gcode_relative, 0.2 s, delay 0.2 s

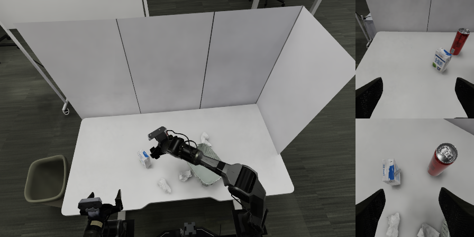R 324 90 230, 46 35 -81, 59 -81 -1, 73. L 111 307 259, 87 0 -49, 2 -100 2, 100. Camera -107 19 1074, 57 -2 -82, -7 -100 -2

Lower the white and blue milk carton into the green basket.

T1 G91 G1 X-3.4 Y18.2 Z-27.0 A-0.7 B0.3 C1.2 S71.6
